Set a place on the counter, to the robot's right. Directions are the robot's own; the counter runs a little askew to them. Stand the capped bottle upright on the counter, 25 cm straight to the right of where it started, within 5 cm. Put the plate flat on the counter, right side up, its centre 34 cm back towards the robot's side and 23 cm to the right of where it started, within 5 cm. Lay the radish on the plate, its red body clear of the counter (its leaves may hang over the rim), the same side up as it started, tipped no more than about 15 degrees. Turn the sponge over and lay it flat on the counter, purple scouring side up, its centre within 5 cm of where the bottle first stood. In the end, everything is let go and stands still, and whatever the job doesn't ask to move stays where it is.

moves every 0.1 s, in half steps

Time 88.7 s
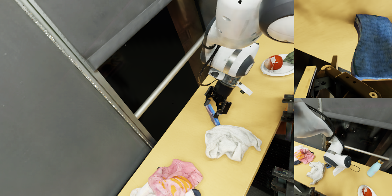C535 R498669395436575487523502403088e551531326

R529486487506506441500
R529488490507508443500
R528488493508508442500
R527490495511508443500e463500424
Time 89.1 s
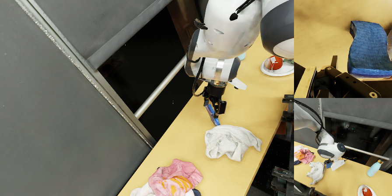C535 R499668394459591490524500403088e545529316

R525492501511508443500
R527498504513508442500
R525504510515508441500
R521508514517506442500
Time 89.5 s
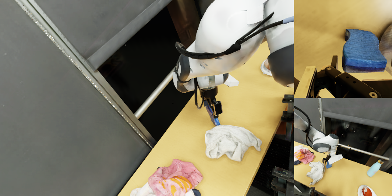C535 R500666392486599495523499403088e540532305

R517510516517506442500
R516510514516506443500
R517508516516506443500
R516508519516506443500
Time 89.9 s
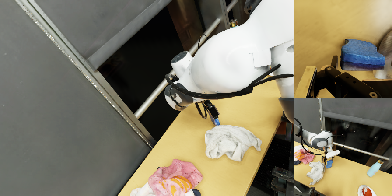C535 R501666392514599502523499403088e537541299

R517506520516506443500
R515506521516506443500
R512506523513506460500
R510508524512506476500e512536537
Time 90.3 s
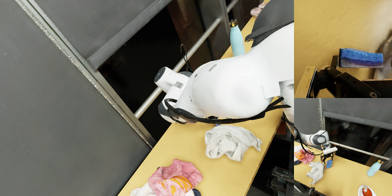C535 R502666391536593506523498403088e537550298

R510506524507508487500
R512502523504508494500
R507498519502510499500
R506496515500508500500
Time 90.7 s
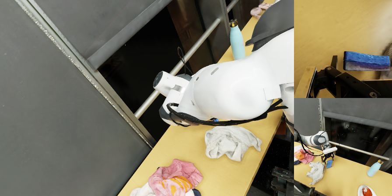C535 R503667393541591510523500403088e538553300

R502498508500508500500
hold
R496496493
R495494491
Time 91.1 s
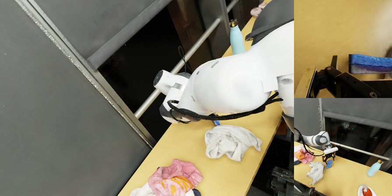C535 R503668395542591509520500402088e539553303

R498494492
R502496495
R505498497
R508500498
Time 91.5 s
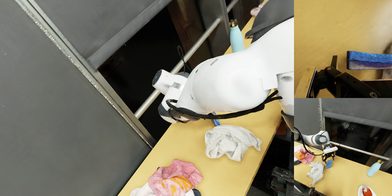C535 R502667394541591508520500402088e539552303

R508502498
R506502499
R504500500
hold
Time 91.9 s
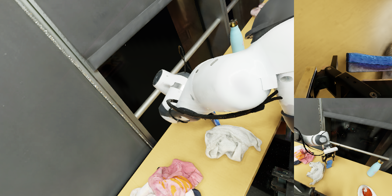C535 R503667394542591508519500402088e539552303

hold
hold
hold
R500498500501498502460
R500498500501498502460
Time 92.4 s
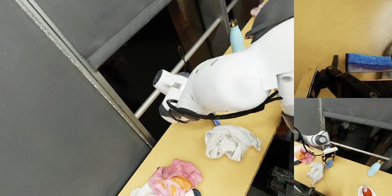C535 R503667394542591508519500402081e539552303

R499498503501498502460
R499500503501498502460
R498500505501498502460
R500502504498498501460
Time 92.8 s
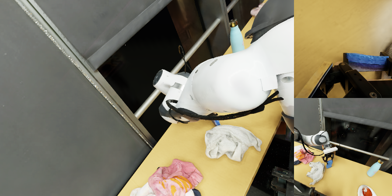C535 R503667394541591508520500402056e538551302

R500480504499498503460
R501460506500500504460
R513458520503508514490e495440494
R523462531507516526490e495430496
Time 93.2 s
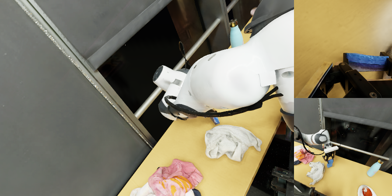C535 R504663397538592510519503402056e538548301

R534476541508522537490
R544488543507526544490
R545496544506528546490
R544496547505530549490
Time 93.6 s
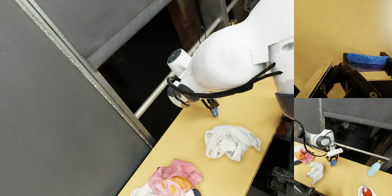C535 R511662405521597513506512401056e538540302

R540494551506530551490
R537492555507528553490
R535490559507528553490
R531490561507528553490
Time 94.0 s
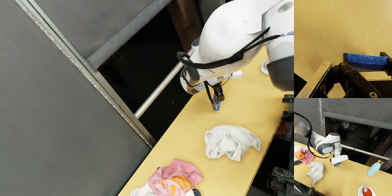C535 R519663413501599516489516402056e541534308

R529490566509528552490
R528492569509528554490
R528494573511528553490
R530496577511528553490
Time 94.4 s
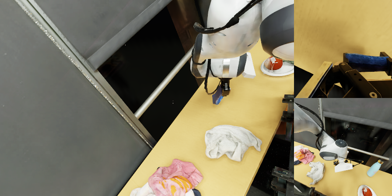C535 R525665420480595523472517406056e546530319

R530498581511528553490
R531498587514528554490
R528502594516528553490
R528504598517528554490
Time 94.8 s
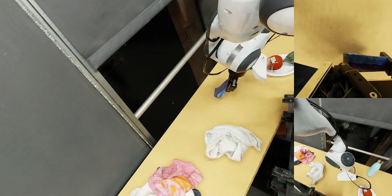C535 R532667427463587532455513412056e554529330

R526508599517526554490
R529514604517526554490e554550567
R534520606518526552490
R536526605518526552490
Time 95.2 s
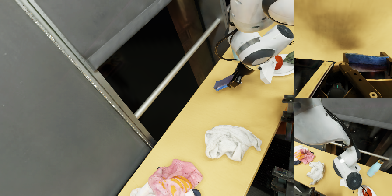C535 R537669437448574543440504420056e560532338

R528540589516520539490
R517550572514512527490
R505546558511506517490
R493538548508502512490
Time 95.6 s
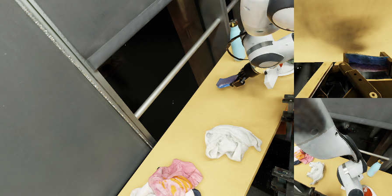C535 R541676441443567549435500424056e565539343

R491522545509502509490
R493510544509502509490
R500502543508502507532
R503500541508502507532
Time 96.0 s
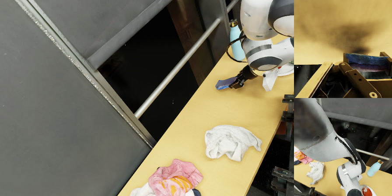C535 R540678442443566549435499424056e565542343

R505498540508502507532
R507500539508502507525
R514476527500504500516
R519452511492504493507
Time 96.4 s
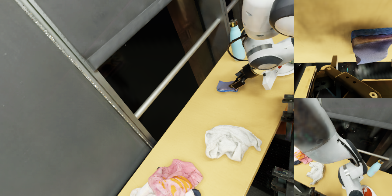C535 R541677445443564551433500425088e566542344

R521428494484506486500
R521408480477510481500
R518394470470514477500
R518390461467516474500
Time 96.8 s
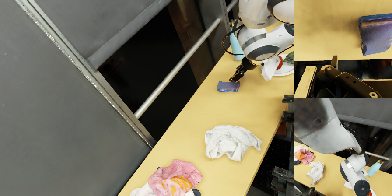C535 R545668447451574547431500428088e566534343

R516390456463518472500
R517394455459520469500
R518396457459520467500
R522398460460522466500e467418436
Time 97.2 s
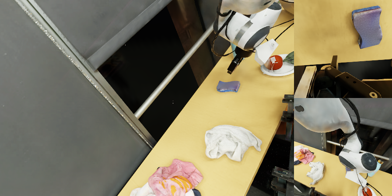C535 R546655445466588534426497432088e563523338

R525398460462524465500e463430431
R523400457462524465500
R522402455460524466500
R523402457460526466500
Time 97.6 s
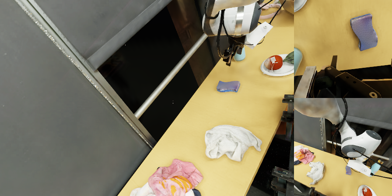C535 R548642442484597519421499439088e559517331

R520426465472522476500
R513450478484516486500
R507474483492510493500
R503484485495508496500
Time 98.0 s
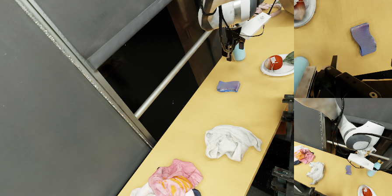C535 R550636440491599512418500443088e557515328

R501486488496506497500
R501484488496506497500
R499484489496506497500
R497484490
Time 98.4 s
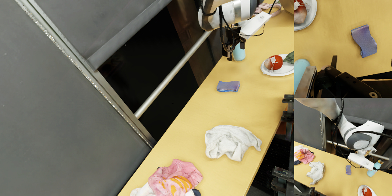C535 R551636439493599511417500445088e557515328

R495488494
R496492493
R502498495
R504500495
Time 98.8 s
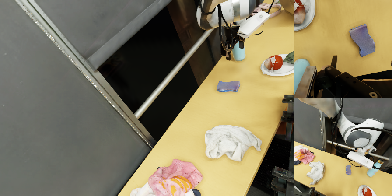C535 R550634438493599510416500446088e557514327

R504502498
hold
hold
hold
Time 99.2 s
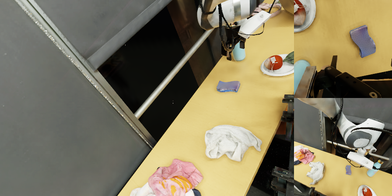C535 R551634438493599510416500446088e557513327

hold
hold
hold
hold
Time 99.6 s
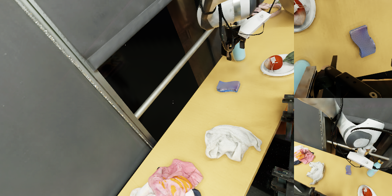C535 R550634438493599510416500446088e557513327

hold
hold
hold
hold
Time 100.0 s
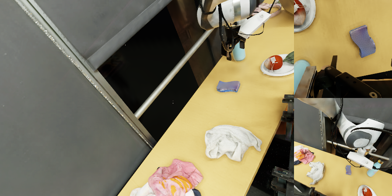C535 R550634438493599510416500446088e557513327

hold
hold
hold
hold
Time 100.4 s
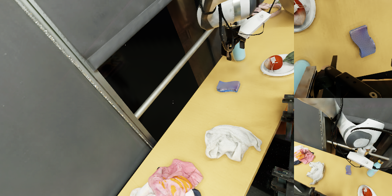C535 R550634438493599510416500446088e557513327

done
